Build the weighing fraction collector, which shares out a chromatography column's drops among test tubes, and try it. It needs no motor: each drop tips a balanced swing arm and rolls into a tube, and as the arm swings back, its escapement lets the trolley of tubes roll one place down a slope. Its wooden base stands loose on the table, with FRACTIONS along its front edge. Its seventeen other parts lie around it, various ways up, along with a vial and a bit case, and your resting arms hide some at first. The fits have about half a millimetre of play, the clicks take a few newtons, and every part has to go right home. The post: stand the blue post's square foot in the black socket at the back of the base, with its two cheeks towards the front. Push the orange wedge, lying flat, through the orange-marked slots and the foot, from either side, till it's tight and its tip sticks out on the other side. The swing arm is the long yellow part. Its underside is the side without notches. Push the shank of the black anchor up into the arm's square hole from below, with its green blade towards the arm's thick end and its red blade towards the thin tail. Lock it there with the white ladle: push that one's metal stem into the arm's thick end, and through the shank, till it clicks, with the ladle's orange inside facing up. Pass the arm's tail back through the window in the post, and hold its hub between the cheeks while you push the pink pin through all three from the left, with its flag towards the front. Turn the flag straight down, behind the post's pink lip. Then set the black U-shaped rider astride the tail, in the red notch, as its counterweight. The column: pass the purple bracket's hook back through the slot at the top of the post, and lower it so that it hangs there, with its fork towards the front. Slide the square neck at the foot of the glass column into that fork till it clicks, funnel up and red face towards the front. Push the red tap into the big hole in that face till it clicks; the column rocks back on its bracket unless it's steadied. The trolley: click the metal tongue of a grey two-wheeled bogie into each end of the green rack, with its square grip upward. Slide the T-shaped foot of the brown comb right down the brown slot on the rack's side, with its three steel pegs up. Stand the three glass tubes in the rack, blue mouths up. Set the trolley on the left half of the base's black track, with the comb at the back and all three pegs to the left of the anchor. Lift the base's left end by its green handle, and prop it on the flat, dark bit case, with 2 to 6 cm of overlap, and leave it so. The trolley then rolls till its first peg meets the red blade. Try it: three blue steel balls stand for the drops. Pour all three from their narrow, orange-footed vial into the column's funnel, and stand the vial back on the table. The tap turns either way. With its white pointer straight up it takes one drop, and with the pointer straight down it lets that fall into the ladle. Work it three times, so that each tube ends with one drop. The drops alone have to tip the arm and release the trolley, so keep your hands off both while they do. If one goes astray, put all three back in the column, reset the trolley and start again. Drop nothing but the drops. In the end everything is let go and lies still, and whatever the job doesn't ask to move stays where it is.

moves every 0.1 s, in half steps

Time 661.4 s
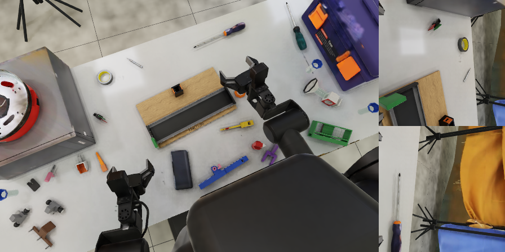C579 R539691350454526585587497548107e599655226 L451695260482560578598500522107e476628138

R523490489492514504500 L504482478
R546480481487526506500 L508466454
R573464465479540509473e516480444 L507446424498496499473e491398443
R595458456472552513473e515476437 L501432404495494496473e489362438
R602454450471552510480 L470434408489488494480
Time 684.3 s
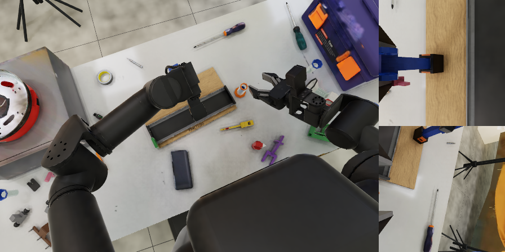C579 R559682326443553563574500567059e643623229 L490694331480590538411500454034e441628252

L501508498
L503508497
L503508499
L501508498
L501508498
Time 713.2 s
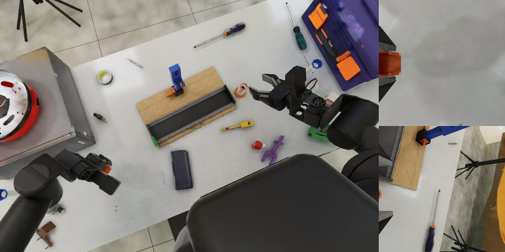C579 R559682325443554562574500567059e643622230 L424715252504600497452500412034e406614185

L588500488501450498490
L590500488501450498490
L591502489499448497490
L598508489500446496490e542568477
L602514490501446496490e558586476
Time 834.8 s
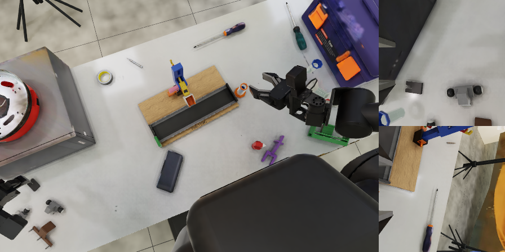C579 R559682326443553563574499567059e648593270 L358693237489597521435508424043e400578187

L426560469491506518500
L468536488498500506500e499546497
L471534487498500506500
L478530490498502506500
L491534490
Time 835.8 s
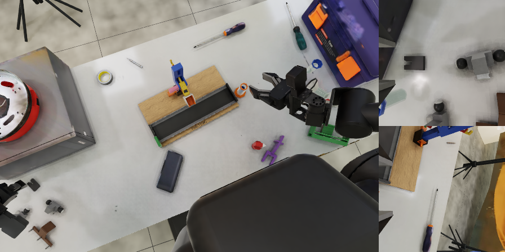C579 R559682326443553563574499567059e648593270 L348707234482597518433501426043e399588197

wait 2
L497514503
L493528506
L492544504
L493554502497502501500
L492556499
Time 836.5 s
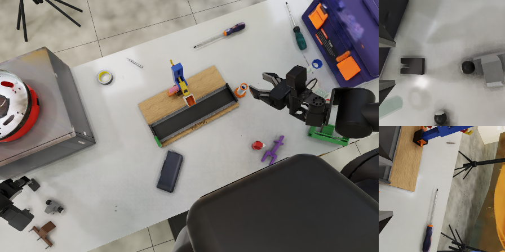C579 R559682326443553563574499567059e648593270 L346715238481596519433502426043e399593206

L493548495
L492538497
L497526497
L496520499
L496518499
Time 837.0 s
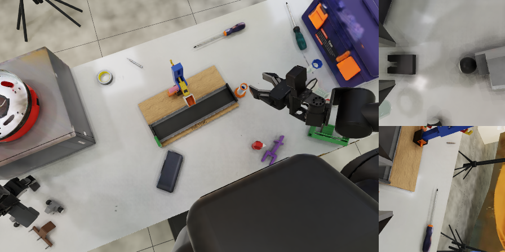C579 R559682326443553563574499567059e648593270 L345723238481596518433501426043e402601213

L498516499
L496514499
L496514500
L499510497
L501510496
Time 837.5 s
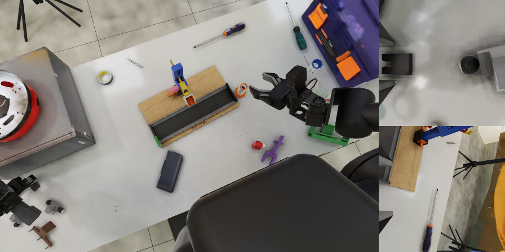C579 R559682326443553563574499567059e648593270 L344726238481596518433501426043e403606215

L498510499
L500508500498500499460
L499504497498500499460
L501502498500500500470
L501500498500500500473
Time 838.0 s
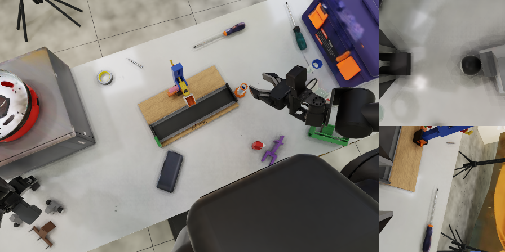C579 R559682326443553563574499567059e648593270 L344727239481597518433501426028e404608216

L501500498500500500473
L501502496500500500473
hold
hold
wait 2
R509490488 L500486500
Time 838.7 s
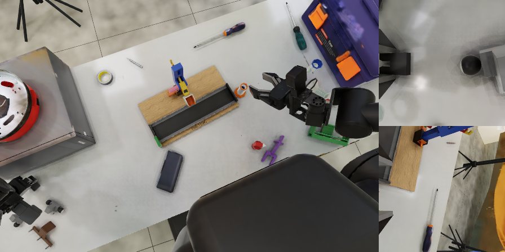C579 R559682326443553563574499567059e648593270 L344727239481596518433501426028e404608216

R518480475 L500474500
R492474446502482501485 L513434505501496496490
R463470427504466501485 L533404510502494494490
R426482445506460502489 L562400529507490488490
R401498468508458503500 L589412541509486482490
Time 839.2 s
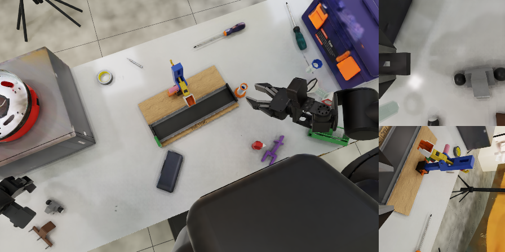C579 R550676313428550549555497584045e644586277 L353709239486598516437503422028e399590201

R397486468511456506500 L601424544507486481490
R406474461513456505500 L607434546508486479490
R414466449518450502500 L610442549509484480490
R420464439522446499500 L612448548509484480490
R448462438524448492500 L618450556513484477490
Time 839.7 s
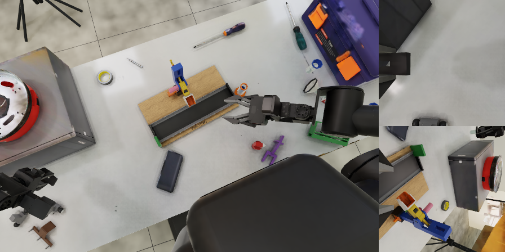C579 R529672297413547516510484598044e648603264 L382695247501599516451515414028e404599176

R468456443525448490500 L613450552510482478490
R493460455526454486500 L613460540506482479490
R508462471524462487500 L618468533506484479490
R490488481516476491500 L621470532505484481490
R467514492508490495500 L622470532503484480490
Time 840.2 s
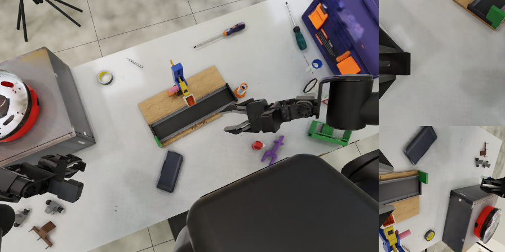C579 R526667287417556497474467591044e647597269 L411685257516596523471526408028e411610167

R453510500 L622472532504486478490
R454510502 L623474530504486478490
R473506503 L624476533502484477490
R490500505 L626476534502486477490
R499498504 L626478534503486480490
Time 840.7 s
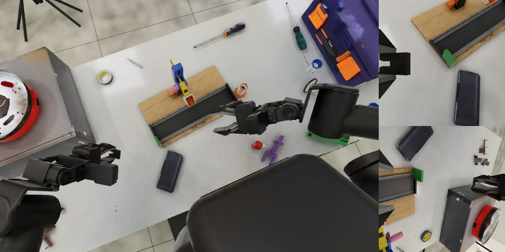C579 R520669287416555497475467591044e645614262 L442679266530591528491532406028e415618167

L625478536504486478490
L627480538504486478490
L626482540505486481490
L630486541506488479490
L630490541504488478490
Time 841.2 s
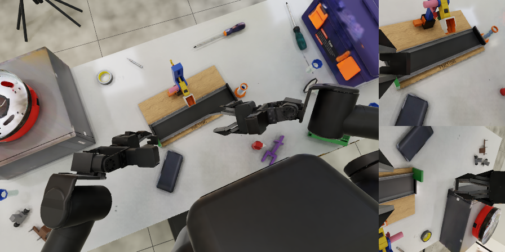C579 R520669287417555497475467591044e645614262 L472676276540584536512534407028e423634175

L629500543503488480490
L628506545503490480490
L613520541502492484490
L596532540502494488490
L565534531500496494490
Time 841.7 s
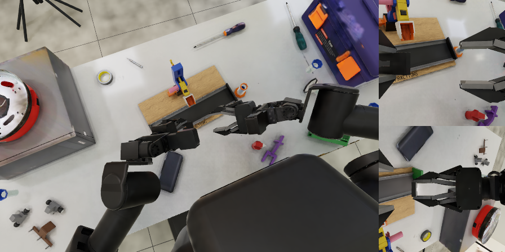C579 R520669287416555497475467591044e645614262 L499681286547577542525534409028e439651187

L541530522
L519516513
L507504505
hold
hold
R489506500
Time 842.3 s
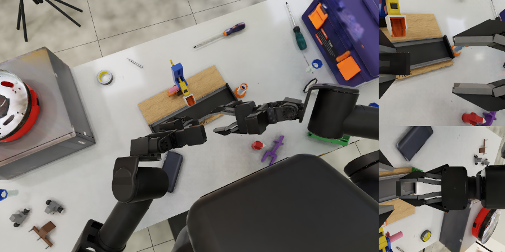C579 R519669287416555497475466591044e644615262 L503684288548577542525533409028e443653189

R481514499499500502500
R472522496497498503500
R469526497497498503500
R468524499
R473520499
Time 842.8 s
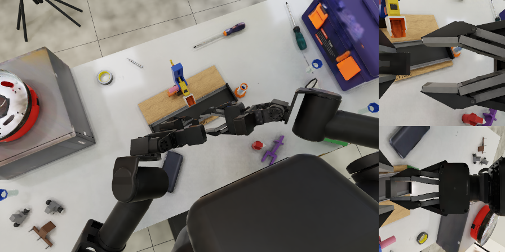C579 R512674287415553496475466591044e639626260 L503684289548577542525533409028e443653190

R477516498
R484512496
R488512498
R490512498
R488512498
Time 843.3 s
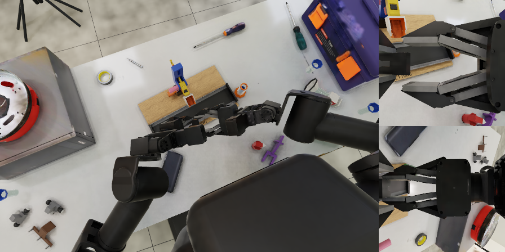C579 R508676287415553496475466591044e635631260 L503684289548577542525534409028e443653190

R488510498
R494508498
R496508499
R494508498
R495506496500500500460
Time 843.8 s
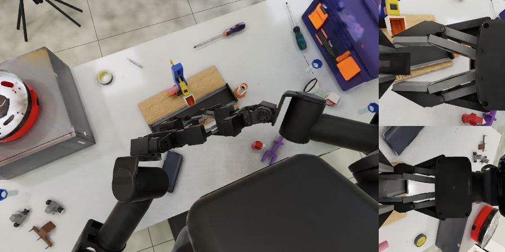C579 R506677287415553496475466591044e633633260 L503684289548577542525534409028e443653190

R499504497500500500460
R501504498498500499469
R501504498498500499473
R501504498498500499473
R503504499498500499473
R503504499
hold
R501502498
R501502498
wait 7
L500500500501500498517
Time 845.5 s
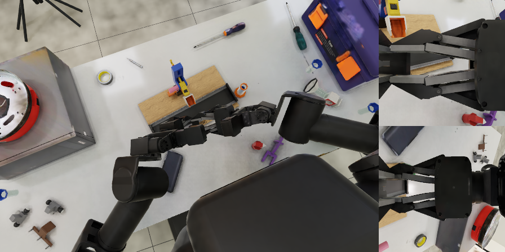C579 R506677287415553496475467591027e633633260 L503684289548577542525533409028e443653190

L500500500501500498517
L500500500500500500515
L499502497499500502505
hold
hold
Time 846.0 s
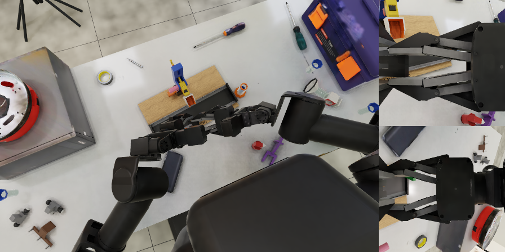C579 R506678287415553496475467591027e634632260 L503683289548577542525534409044e443653189

L498504499
R522498504 L498504499
R544494508
R576496513 L498504499
R594494511 L498504499
R596498512
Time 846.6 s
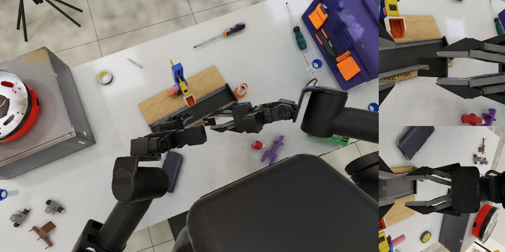C579 R519675289414551496476466591027e643619261 L503683289548577542525534409044e443653189

R588502509
R566502507 L493490495
R550506503 L487480489
R525502501 L475468487509498503500
R509504499 L468464482519498507500
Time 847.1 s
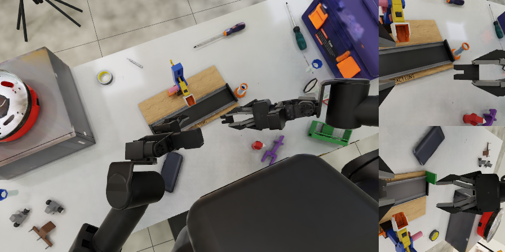C579 R534675290415553496475467591027e648599267 L499679287546576546525538411044e440651186

L473488492538500512530
L481512506553500517530
L489536502551500519520
L493542506551502519505
L497548508552502521500
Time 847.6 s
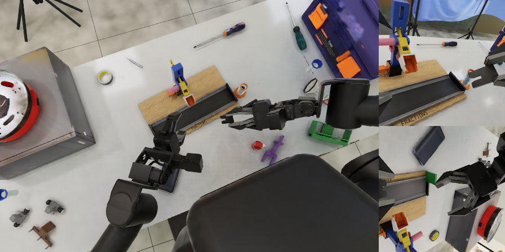C579 R534675290415553496475467591027e648599267 L495680291536554576517577438073e435644173

L497548509552500521500
L500550511551500519500
L501550513553500519500
L501550515553500519500
L499550519553500519500
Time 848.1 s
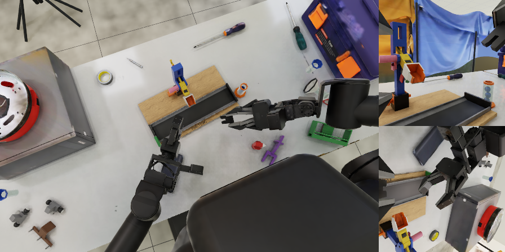C579 R533675290415553496475467591027e648599267 L494691295528508596498600492073e443649174

L499546521549500518500
L499544519543500516500
L498532516532500512500
L500524513523500508500
L499510508511500504500
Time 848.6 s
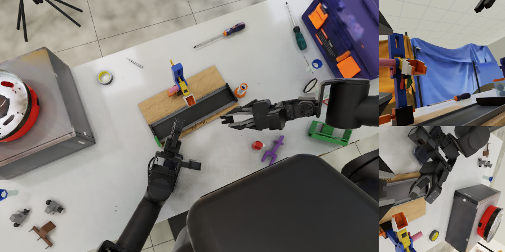C579 R533675290415553496475467591027e648599267 L494699299529481594487596524073e453656184

L500506504
hold
hold
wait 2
L507502498503490497471
L511504498506482496471
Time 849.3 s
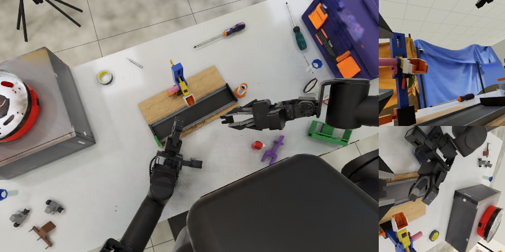C579 R533675290415553496475467591027e648599267 L494699300525479595486596525057e456657185

L517508494504480495480
L513510494504482495495
L511510493504486495500
L508508495503486497500
L503506497501490498500
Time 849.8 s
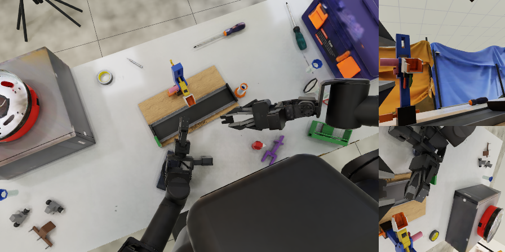C579 R533675290415553496475467591027e648599267 L497700299511474596486595527045e468659186

L506506496501490498500
L506506496503486497500e520504514
L508506496501492496500e510502512
L508500501
hold
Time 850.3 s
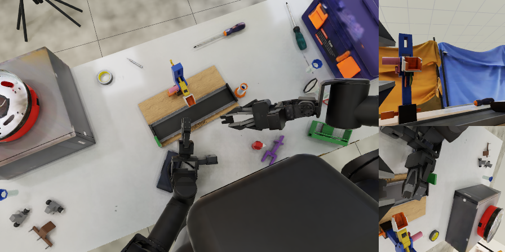C579 R533675290415553496475467591028e648599267 L499701298504473596486595527045e471660188

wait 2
L499496515
L500492530
L502486546
L502484552
L500484551e489504543
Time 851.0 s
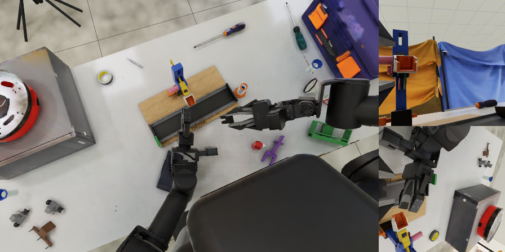C579 R533675290415553496475467591028e648599267 L498699307504474596487595527045e472660193

L501486543e487502540
L505488534
L502494522
L501496520
L502496518
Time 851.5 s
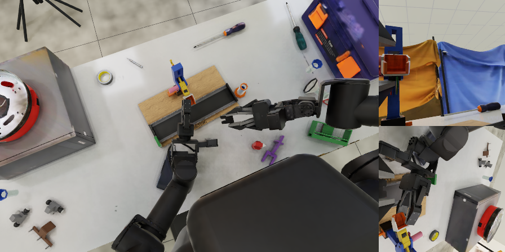C579 R533675290415553496475467591028e648599267 L499697314504473596486595527045e470661199

L503496516
L501496513e486498520
L501496513e484498522
L504494508
L504496508
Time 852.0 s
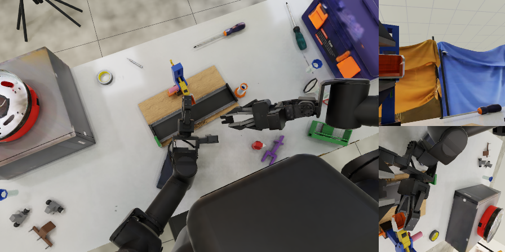C579 R533675290415553496475467591028e648599267 L499696318505473596486595527045e469660203

L500498511
L499500508499500502460
L499500502500500500460
L500502500500500500468
L500500500500500500473
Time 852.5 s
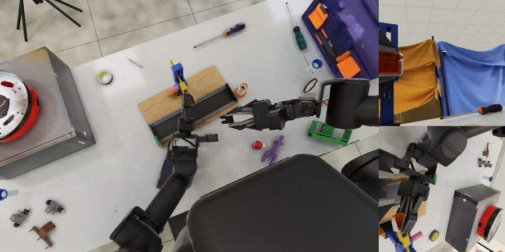C579 R533675290415553496475467591028e648599267 L499695319505473596486595527028e469660204

L500500500500500500473
L500500500500500500473
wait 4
L501496498491500495490
L501492498481500489490
L500490494477500487490
L500490494477500487490
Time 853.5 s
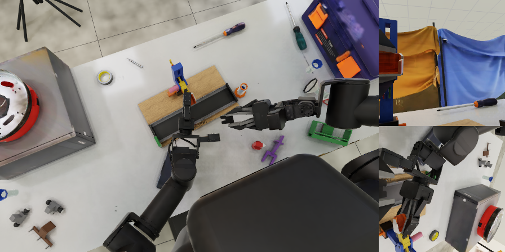C579 R533675290415553496475467591028e648599267 L499694319504486599493599514028e464660199

L500490496479500488490
L500490496479500488490
L500488496478498485490e472494490
L500488496478498485490e472494494
L501488498479500488490
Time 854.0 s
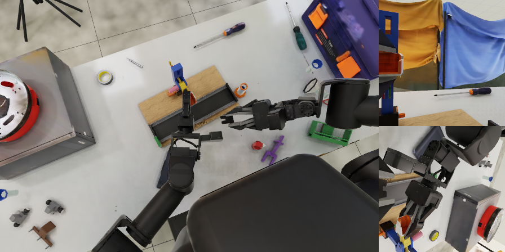C579 R533675290415553496475467591028e648599267 L499692318502505600503600495028e458659196

L500488500479500488490
L500492500488500493490
L498496499
hold
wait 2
R516490502
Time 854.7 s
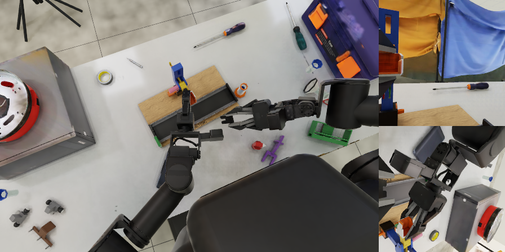C579 R534674290415552496476467591028e647597269 L500691318503514599508599485028e456658195

R533478504500504500490
R537472516495522496490
R532468518488538493490
R498482516486546493490
R468492524486554493490
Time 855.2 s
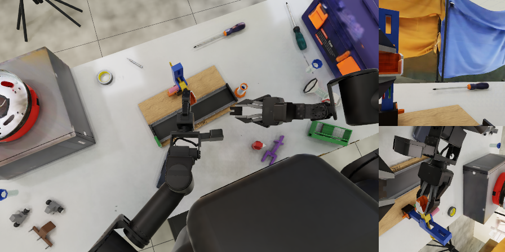C579 R538669297420557520506474596028e642579279 L499691318503514599508599485028e456658195

R452490521488548498490
R449488517491538501490
R451486523491536501490
R452478527491534501490
R444466535491532501490
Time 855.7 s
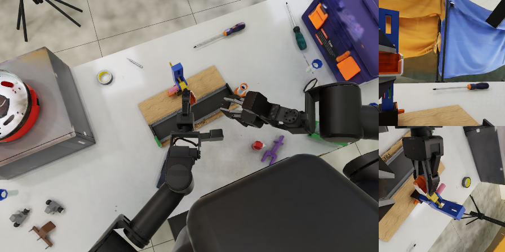C579 R528669302435565540539483591028e643614263 L499691318503514599508599485028e456658195

R441464538490532498490
R440458542490530498490
R443458545490526498490
R451460546492522497490
R456462544492520497490e419512577
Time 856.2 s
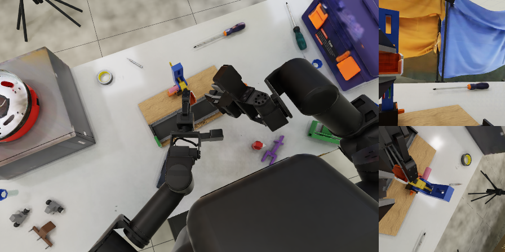C579 R517661310449572547560491579028e614642271 L499691318503514599508599485028e456658195

R452462544487522495490e434476604
R451460552483524487490
R446452553483520489490
R447448551484518490490e471376630
R448448571482524485490e461342630
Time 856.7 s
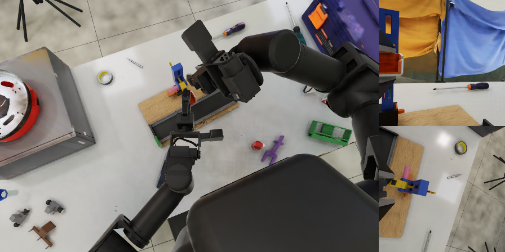C579 R505652320463583541573499568028e601629296 L499691318503514599508599485028e456658195

R440446582479526482490
R435482591479526482490
R429522589478526484490e390434538
R448574566481520487490e415466518
R465596555491514490490
